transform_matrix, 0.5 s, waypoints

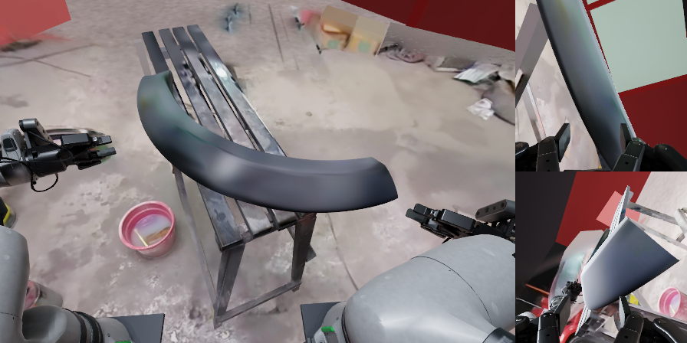R 227 -447 979, 60 80 -5, 29 -27 -92, 58. L 470 317 980, 43 -90 -11, -23 -23 95, 58. Camera -63 -35 1514, 62 -7 -78, -7 -100 3
right matrix: 0.748 0.291 0.596 0.227 -0.534 -0.269 0.801 -0.447 0.394 -0.918 -0.046 0.979; gripper: 0.058
left matrix: 0.873 -0.231 0.429 0.470 0.379 -0.232 -0.896 0.317 0.306 0.945 -0.115 0.980; gripper: 0.058

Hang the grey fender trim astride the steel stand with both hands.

right matrix: 0.595 0.523 0.610 0.232 -0.778 0.183 0.601 -0.459 0.203 -0.832 0.516 0.905
left matrix: 0.903 -0.298 0.308 0.528 0.408 0.374 -0.833 0.298 0.133 0.878 0.459 0.915
